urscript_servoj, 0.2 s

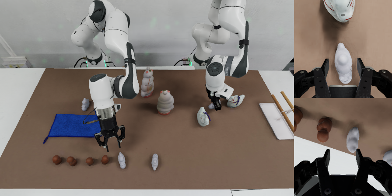R joints 65 44 -55 -98 63 153 134, 754 -183 98, 56 12 -82, -39 91 -13, 54. L joints -28 0 12 -138 25 130 -123, 460 404 27, -5 34 -94, 100 9 -2, 58. Camera 1036 -40 875, -59 2 -80, 1 100 2
servoj([1.1278, 0.7738, -0.9602, -1.7188, 1.0947, 2.6776, 2.3459]) # right
rq_move(97) # right
servoj([-0.4968, 0.0086, 0.2100, -2.4080, 0.4410, 2.2689, -2.1529]) # left
rq_move(86) # left

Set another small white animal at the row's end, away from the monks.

servoj([1.1618, 0.6321, -1.0113, -1.8176, 0.9674, 2.5184, 2.1633]) # right
servoj([-0.4935, 0.0095, 0.2135, -2.4288, 0.4617, 2.3061, -2.1703]) # left
rq_move(87) # left
